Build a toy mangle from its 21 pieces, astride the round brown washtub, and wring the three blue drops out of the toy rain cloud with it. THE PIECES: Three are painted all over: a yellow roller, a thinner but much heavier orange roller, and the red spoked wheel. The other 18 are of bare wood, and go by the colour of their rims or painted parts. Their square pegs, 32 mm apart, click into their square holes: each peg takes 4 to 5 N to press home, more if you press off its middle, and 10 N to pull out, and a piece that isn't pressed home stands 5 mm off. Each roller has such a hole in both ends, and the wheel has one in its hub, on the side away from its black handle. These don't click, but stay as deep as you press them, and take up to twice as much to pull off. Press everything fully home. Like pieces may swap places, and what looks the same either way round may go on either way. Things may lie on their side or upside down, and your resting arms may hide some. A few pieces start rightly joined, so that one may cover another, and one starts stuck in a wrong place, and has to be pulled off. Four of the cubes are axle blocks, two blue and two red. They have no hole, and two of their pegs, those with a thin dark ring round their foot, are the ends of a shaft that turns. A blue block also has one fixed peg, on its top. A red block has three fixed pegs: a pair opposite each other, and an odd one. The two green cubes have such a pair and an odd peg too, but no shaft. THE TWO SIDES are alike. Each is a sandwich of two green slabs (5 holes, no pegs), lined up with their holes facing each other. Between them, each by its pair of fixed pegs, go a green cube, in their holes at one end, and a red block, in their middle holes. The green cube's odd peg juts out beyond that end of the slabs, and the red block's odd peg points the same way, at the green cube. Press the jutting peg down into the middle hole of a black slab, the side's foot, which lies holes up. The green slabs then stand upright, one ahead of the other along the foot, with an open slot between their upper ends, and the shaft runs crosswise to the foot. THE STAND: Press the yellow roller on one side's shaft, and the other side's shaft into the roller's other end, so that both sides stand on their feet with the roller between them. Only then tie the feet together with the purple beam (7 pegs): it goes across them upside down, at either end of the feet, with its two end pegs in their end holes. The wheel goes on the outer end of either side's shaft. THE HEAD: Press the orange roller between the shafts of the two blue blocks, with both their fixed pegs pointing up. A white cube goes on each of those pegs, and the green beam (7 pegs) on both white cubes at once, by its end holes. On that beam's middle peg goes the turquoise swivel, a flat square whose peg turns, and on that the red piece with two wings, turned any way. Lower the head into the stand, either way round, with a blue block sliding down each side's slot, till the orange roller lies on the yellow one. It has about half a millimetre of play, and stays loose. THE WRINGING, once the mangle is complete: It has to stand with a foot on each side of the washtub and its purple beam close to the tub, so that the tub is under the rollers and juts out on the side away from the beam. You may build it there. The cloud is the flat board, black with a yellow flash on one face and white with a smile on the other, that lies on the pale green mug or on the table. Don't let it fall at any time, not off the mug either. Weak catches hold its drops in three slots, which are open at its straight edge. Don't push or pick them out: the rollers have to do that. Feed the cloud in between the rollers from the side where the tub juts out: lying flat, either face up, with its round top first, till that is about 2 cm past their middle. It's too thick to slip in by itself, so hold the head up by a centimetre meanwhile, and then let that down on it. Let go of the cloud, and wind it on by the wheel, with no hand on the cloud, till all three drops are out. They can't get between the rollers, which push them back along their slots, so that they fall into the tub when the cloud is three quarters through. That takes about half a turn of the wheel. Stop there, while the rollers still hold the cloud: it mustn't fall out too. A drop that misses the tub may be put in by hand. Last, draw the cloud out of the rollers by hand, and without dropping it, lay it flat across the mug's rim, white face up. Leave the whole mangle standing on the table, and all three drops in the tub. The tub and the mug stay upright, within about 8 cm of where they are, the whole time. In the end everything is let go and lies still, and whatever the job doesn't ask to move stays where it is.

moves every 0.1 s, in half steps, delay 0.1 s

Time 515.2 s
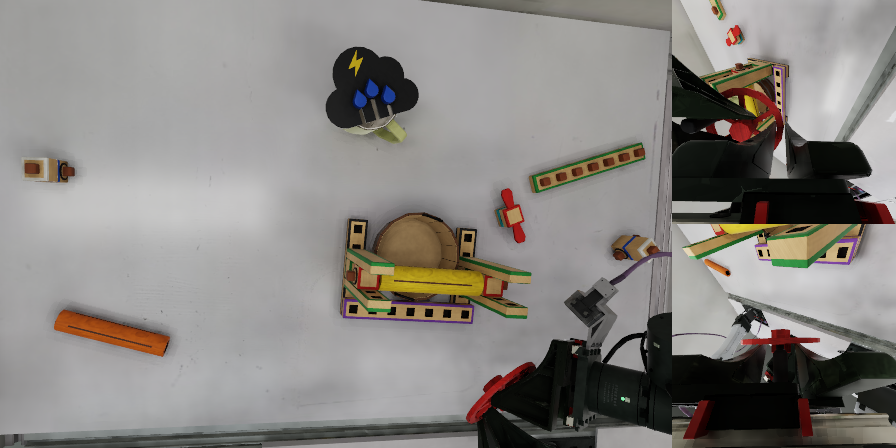C600 R577628188438578500576561477047 L578637178520580557492559420011

R502504494
R502504494
R502504494
R502504494
R504504495
R503504497
